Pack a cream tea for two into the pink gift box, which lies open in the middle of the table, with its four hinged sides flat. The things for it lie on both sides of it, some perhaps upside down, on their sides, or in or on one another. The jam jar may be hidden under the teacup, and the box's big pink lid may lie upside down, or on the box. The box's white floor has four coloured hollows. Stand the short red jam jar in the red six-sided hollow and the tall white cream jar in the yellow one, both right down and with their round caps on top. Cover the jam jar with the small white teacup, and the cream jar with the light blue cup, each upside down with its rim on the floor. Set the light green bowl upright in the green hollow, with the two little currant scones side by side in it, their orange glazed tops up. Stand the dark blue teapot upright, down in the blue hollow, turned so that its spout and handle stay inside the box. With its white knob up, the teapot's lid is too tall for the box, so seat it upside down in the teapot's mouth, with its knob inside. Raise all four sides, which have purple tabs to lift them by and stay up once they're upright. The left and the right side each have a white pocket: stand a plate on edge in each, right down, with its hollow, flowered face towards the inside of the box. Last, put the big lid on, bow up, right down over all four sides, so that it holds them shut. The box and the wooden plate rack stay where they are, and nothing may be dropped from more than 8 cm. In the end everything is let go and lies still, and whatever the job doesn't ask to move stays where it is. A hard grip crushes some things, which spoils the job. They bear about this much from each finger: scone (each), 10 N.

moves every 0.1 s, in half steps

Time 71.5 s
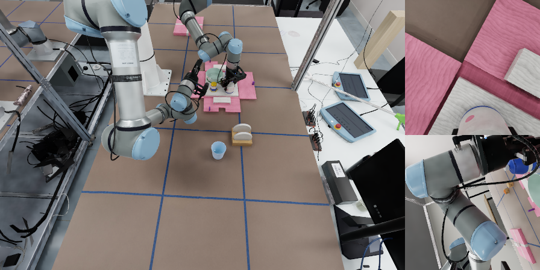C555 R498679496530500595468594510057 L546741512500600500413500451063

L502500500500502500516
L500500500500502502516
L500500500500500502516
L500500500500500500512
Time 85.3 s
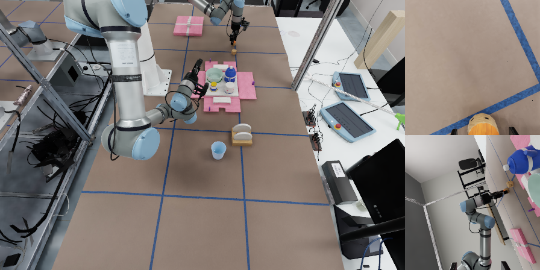C555 R498679496530500595468594510057 L565745654500600500456500410065

L500500500500500500493
L500500500500500500493
hold
hold
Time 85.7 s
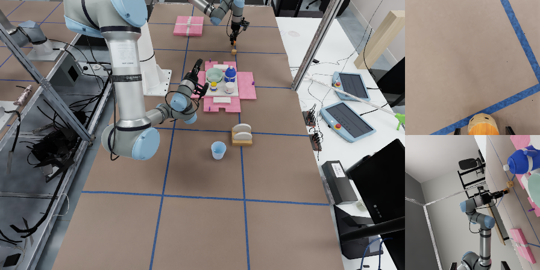C555 R498679496530500595468594510057 L565745654500600500456500410058

hold
hold
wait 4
L500500500500500500481
L500500500500500500481
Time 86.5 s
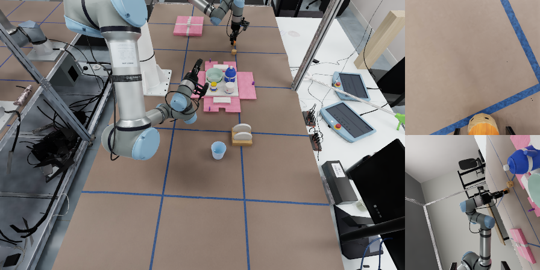C555 R498679496530500595468594510057 L565745654500600500456500410058

L500500500500500500481
hold
L500500500500500500495
hold
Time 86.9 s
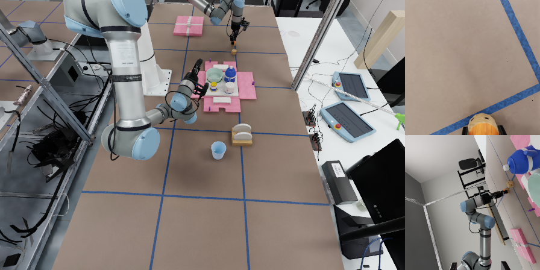C555 R498679496530500595468594510057 L565745654500600500456500410040

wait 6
L500486498
L500474498
L492452479
L484432457498504500500
L461436407498508500500
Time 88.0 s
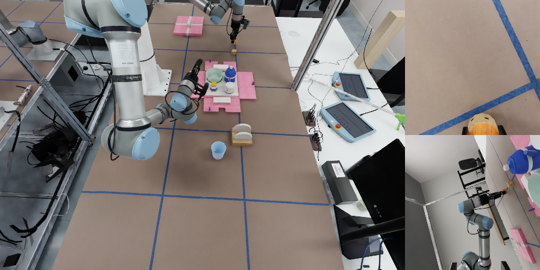C555 R498679496530500595468594510057 L564741652500600500455500411040

L443444365500512500500
L425456328500516500500
L415464305500518500500
L412468291500520500500
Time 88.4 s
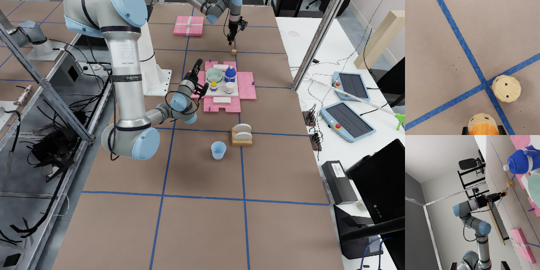C555 R498679496530500595468594510057 L556735634500600500450500413040

L407470286500520500500
L407472284500520500500
L405472282500520500500
L405472282500520500500
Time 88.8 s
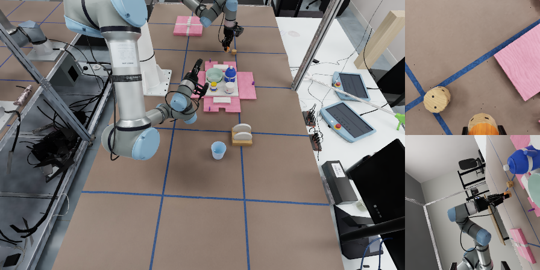C555 R498679496530500595468594510057 L546731609500600500443500418040

L405472282500520500500
L405472282500520500500
L405470284498520500500
L405470284498520500500
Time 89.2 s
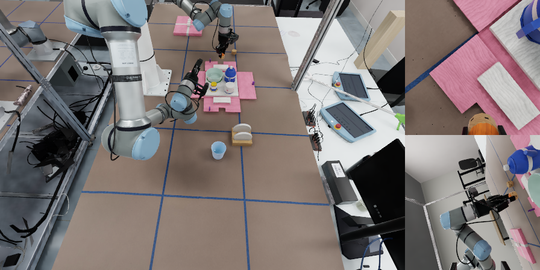C555 R498679496530500595468594510057 L535728583500600500437500422040

L405470282498520500500
L412482299500520500500
L418494315500518500500
L436522355500514500500
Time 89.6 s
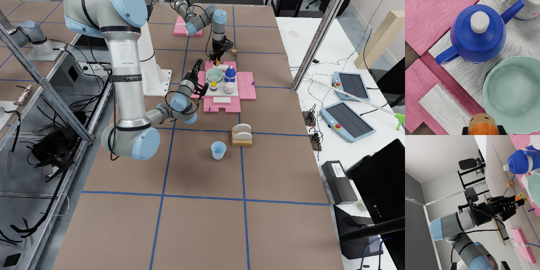C555 R498679496530500595468594510057 L525726559500600500431500428040

L449544386500510500500
L464560423500508500500
L477568450
L485560469
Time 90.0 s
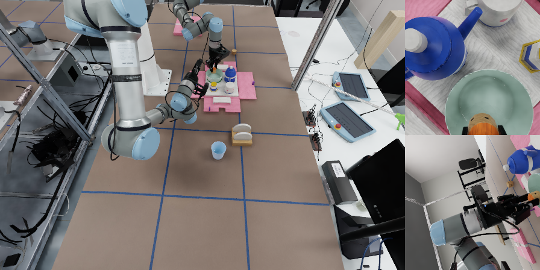C555 R498679496530500595468594510057 L520732548500600500428500430040

L490550483
L493534491
L495520492
L495512494
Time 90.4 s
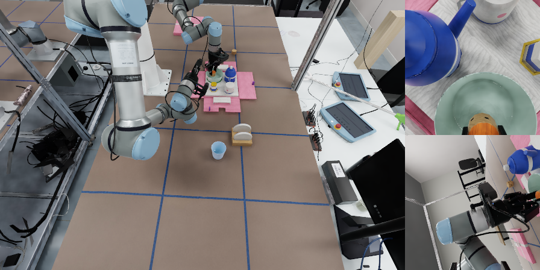C555 R498679496530500595468594510057 L520737547500600500428500431040

L498506496
L498504496
L498502496
L498502496
L498500496
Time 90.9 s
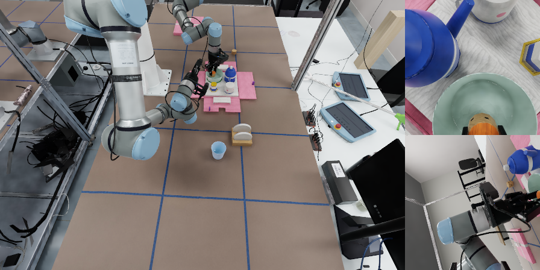C555 R498679496530500595468594510057 L519737547500600500428500431040

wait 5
L500502502
L500504502
L500506502
L500508502
L500510502
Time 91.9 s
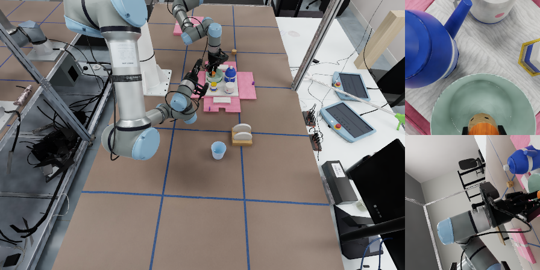C555 R498679496530500595468594510057 L519738546500600500428500431040

L500510502
L500510504
L500510504
L498510504
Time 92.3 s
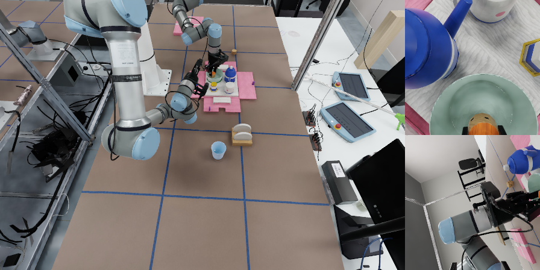C555 R498679496530500595468594510057 L519738546500600500428500431040

L498508502
L498508502
L500510502
L500508502
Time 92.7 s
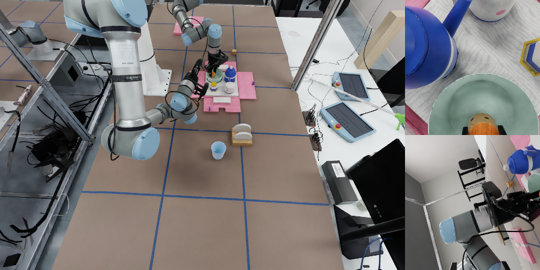C555 R498679496530500595468594510057 L519739546500600500428500431040

L500506502
L500504502
L500504502
hold
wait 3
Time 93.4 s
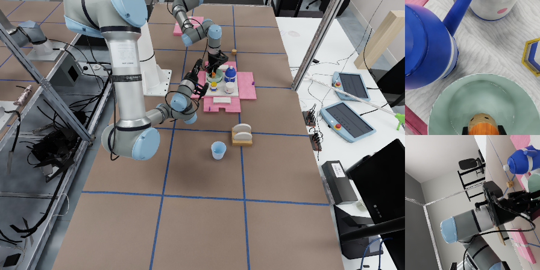C555 R498679496530500595468594510057 L519740547500600500428500431040

hold
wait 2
R502502518 L500498500500498500516
R505506536 L500498500500498500516
R510516585 L500482500500500500516
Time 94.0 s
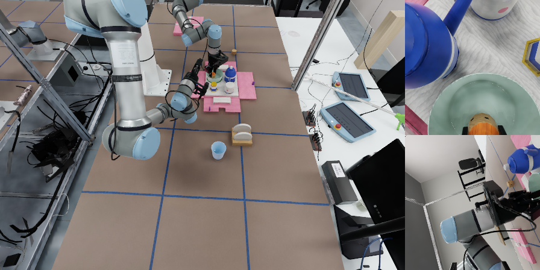C555 R498679498530500595468594510057 L519740547500600500428500431046

R516524629 L500464500500500500516
R520532671 L512442523500500500506
R525536699 L525424546
R527540716 L554434597
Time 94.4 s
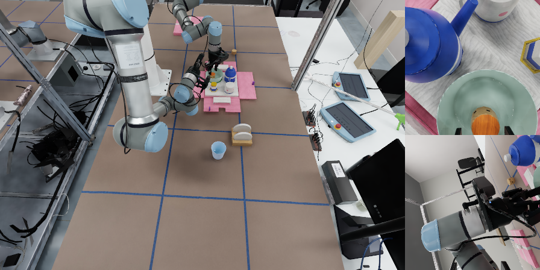C555 R500683516530500595468594510057 L520735549500600500428500431057

R528540726 L574452640
R525538717 L591470672500502500500
R523536703 L601482693
R517528661 L606488701
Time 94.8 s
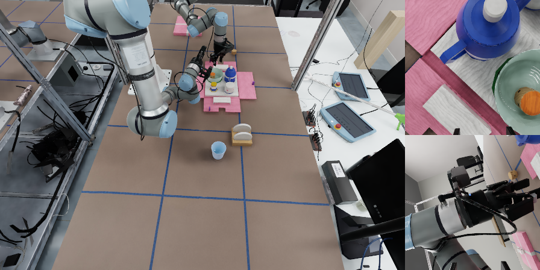C555 R503688542530500595468594510057 L530731568500600501428500431059

R514522625 L608490707
R508514582 L608492709
R505508548 L609492711498502500500
R502504526 L608492709
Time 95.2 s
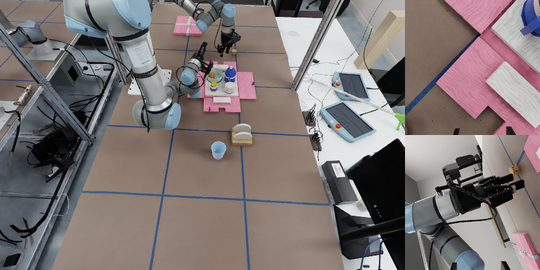C555 R505690553530500595468594510057 L543730592500600500427500431059

R501502512 L609494711
R501502506 L599494691500502500500
L589496674
L569496636
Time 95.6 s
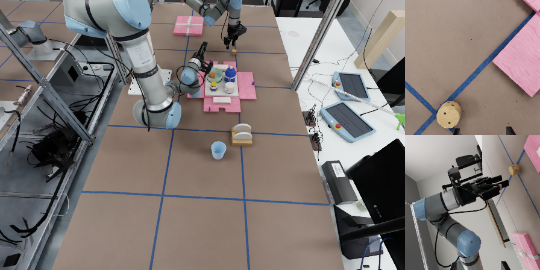C555 R505690555530500595468594510057 L555730616499600500427500432059

L554496603
L535498567
L522498540
L512498521
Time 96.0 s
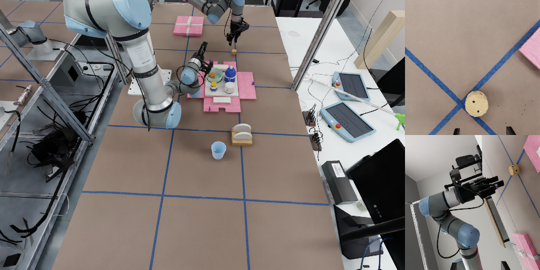C555 R505690555530500595468594510057 L559730625499600500427500432059

L507498511
L505498506
L504498504
hold
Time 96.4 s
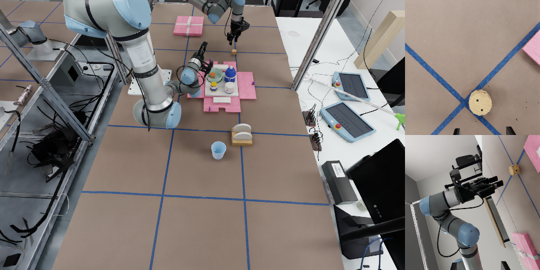C555 R505690555530500595468594510057 L560729626499600500427500432059

hold
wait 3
L507514489500512500500
L512530481500520500500
L518556474500528498500
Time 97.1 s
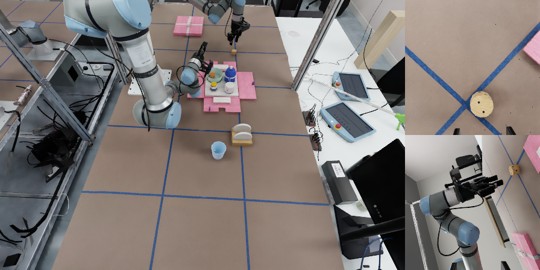C555 R505690555530500595468594510057 L561730626500600500425500434059

L519578470500532500500
L516588476500526500500
L510592483500518500500
L505578489500512500500
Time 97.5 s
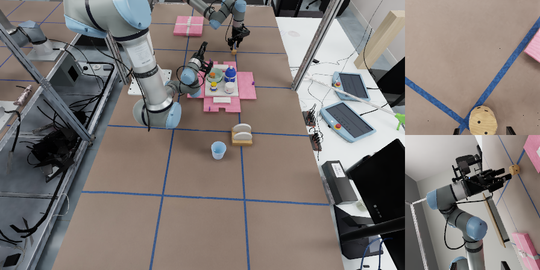C555 R505690555530500595468594510057 L563740623500600500418500443059

L501564492500506500500
L499544494
L498528496
L498516498
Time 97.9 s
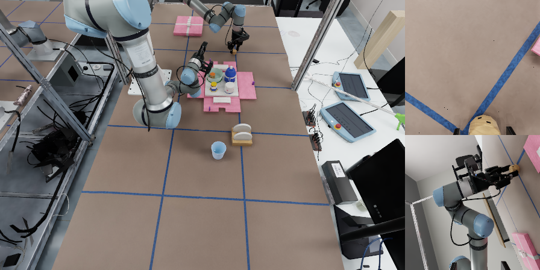C555 R505690555530500595468594510057 L564746623500600500417500444059

L498510498
L498506498
L498504498
L498502498
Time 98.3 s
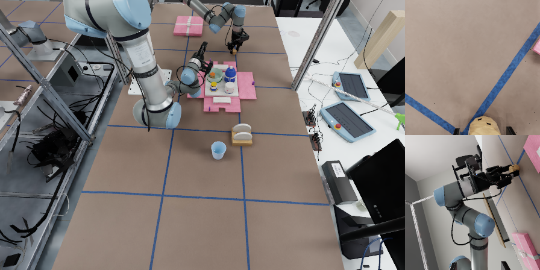C555 R505690555530500595468594510057 L564747623500600500417500445059

hold
hold
L500500498500500500481
L500500498500500500481
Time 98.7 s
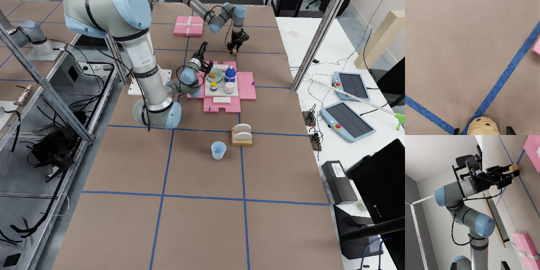C555 R505690555530500595468594510057 L564747622500600500417500445059

L500500500500500500481
hold
L500500500500500500495
hold
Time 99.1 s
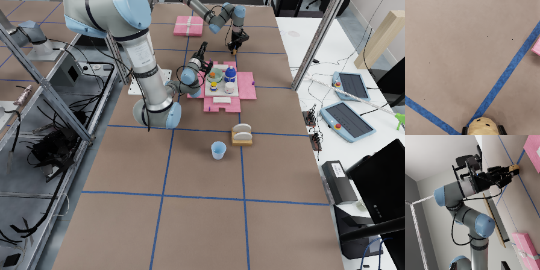C555 R505690555530500595468594510057 L563747622500600500417500445040

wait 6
L500486500
L500474500
L485440485488504499500
L473412472476506500500
L440390441448514501500
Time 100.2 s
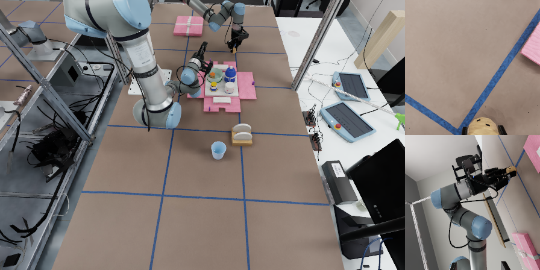C555 R505690555530500595468594510057 L562741620500600496416498446040

L411378410422520501500
L387370386402526503500
L369366374390530505500
L363364373386532505500
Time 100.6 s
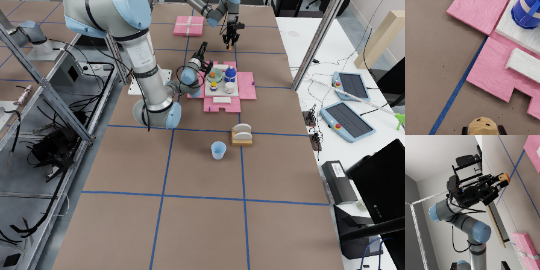C555 R505690555530500595468594510057 L551727607497592460412479458040

L387394406412526504500
L385394407410528503500
L407420433430522503500
L396412418422524503500
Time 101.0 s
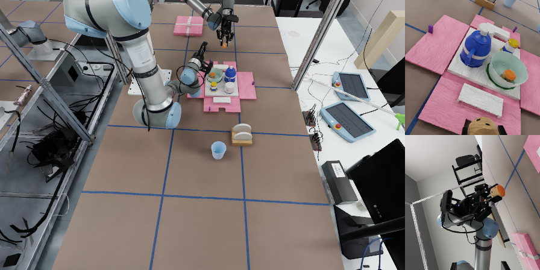C555 R505690555530500595468594510057 L538715595491572431409467477040

L387402406412526504500
L373388392400530504500
L364378382390532505500
L369380388394530504500
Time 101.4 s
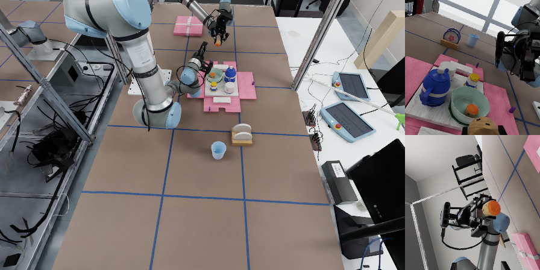C555 R505690555530500595468594510057 L525703582482542411408462501040

L375386395400528506500
L400408419420524506500
L424430441438518504500
L452456464460512504500
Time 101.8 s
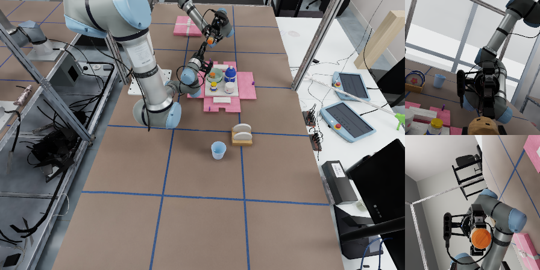C555 R505690555530500595468594510057 L512691571472508404409465524040

L472474481476506502500
L485486489488504501500
L493494495
L496498498
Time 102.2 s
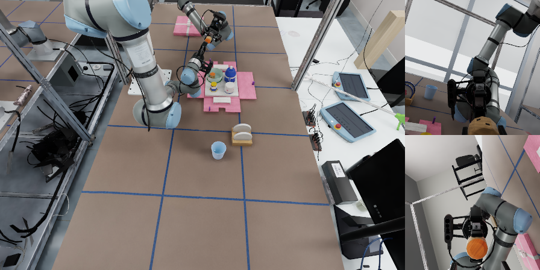C555 R505690555530500595468594510057 L510689570470500405410466528040

hold
hold
hold
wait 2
R503498508500500500506
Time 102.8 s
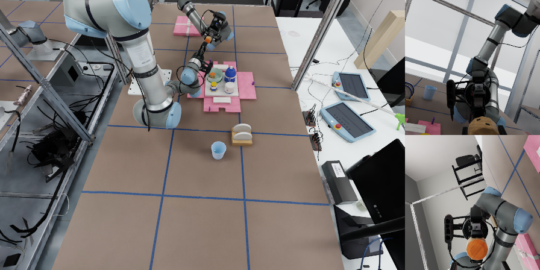C555 R505690555530500595468594510057 L510689570470500405410466529040

R504498516500500500506
R509498533500500500506
R515500547500500500506
R518500561500500500508
